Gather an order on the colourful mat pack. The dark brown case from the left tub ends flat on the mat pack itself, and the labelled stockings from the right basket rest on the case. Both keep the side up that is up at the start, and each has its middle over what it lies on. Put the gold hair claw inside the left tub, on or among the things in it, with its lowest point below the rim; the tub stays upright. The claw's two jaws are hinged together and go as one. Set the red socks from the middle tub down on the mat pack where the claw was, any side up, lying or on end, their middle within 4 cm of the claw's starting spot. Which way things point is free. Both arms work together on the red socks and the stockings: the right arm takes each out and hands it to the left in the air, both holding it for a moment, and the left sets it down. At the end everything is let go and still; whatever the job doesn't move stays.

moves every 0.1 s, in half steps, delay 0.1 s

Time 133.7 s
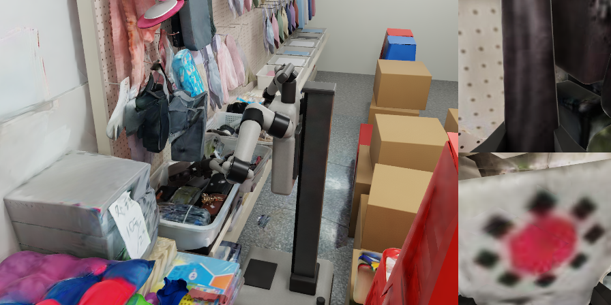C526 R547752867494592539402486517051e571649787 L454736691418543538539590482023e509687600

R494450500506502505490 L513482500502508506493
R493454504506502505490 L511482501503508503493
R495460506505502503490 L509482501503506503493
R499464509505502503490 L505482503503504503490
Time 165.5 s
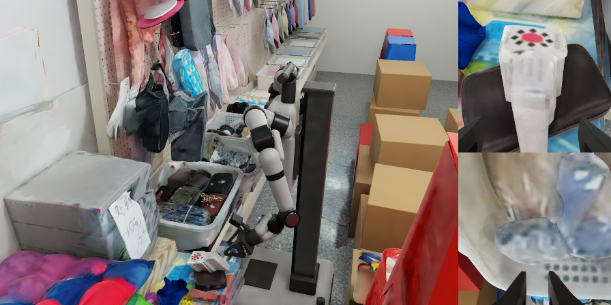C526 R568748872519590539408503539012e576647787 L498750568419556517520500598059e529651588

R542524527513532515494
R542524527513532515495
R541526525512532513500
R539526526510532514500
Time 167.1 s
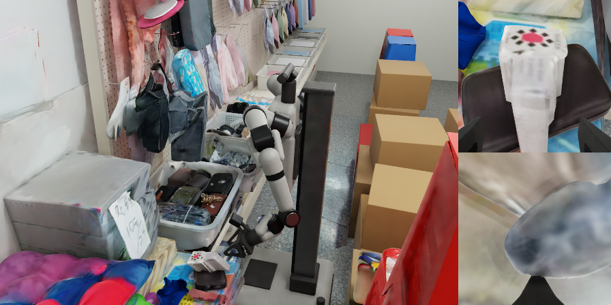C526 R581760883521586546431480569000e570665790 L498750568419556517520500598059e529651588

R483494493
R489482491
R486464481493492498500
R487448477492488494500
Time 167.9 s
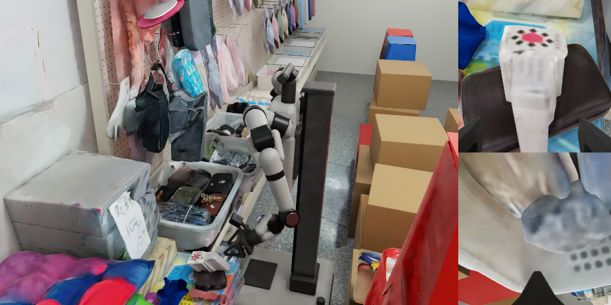C526 R572749875519589541420490559000e576649787 L498750568419556517520500598059e529651588

R481458479494486494500
R496482495
R508500498
R511502496
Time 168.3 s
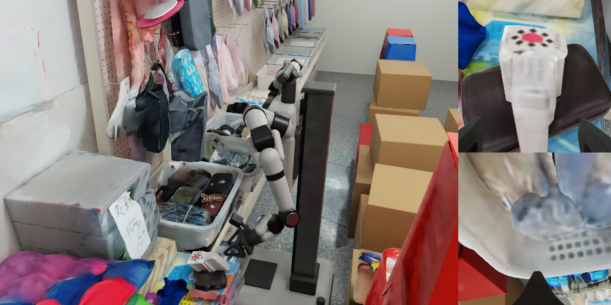C526 R566741872517590540415493553000e580643785 L498750568419556517520500598059e529651588

R510502497
R512502498
R511502496
R509502495
R511502496
R512502498
R512502498
R510502497
R510502497
R510502497498500499540
R510502497498500499540
R510502497499500498540
R510500499499500498530
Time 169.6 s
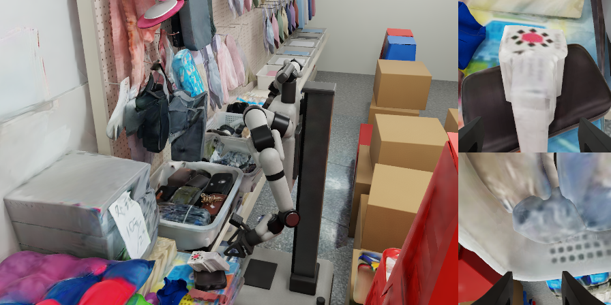C526 R566742872517590540415493552036e580643785 L498750568419556517520500598059e529651588

R510500499499500498517
R510500499499500498507
R508500500
R510500499
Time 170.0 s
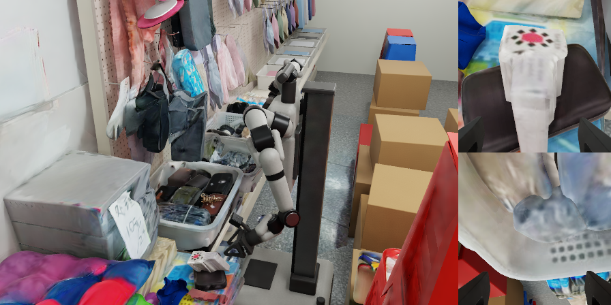C526 R567742872517590540415493553059e580643785 L498750568419556517520500598059e529651588

R508500500
R508500500
R508500500
R508502498
R508502498
R508500498
R508500500
R509500501
R506500500
R506502498
R505502496
R505502496
R506500498
R508500500
R508500500
R508500500
R508500500
R506500500
R504500501
hold
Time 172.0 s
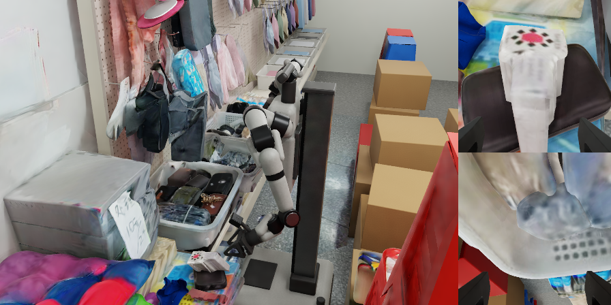C526 R568742872518590540415494553059e580643785 L498750568419556517520500598059e529651588

hold
hold
hold
hold
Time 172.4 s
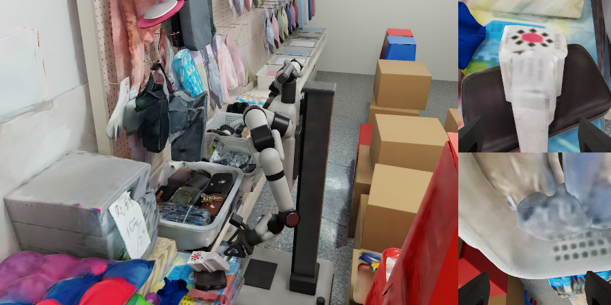C526 R568742872518590540415494553059e580643785 L498750568419556517520500598059e529651588

hold
hold
hold
hold
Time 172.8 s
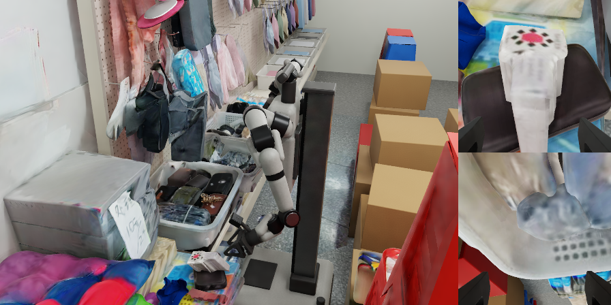C526 R568742872518590540415494553059e580643785 L498750568419556517520500598059e529651588

done
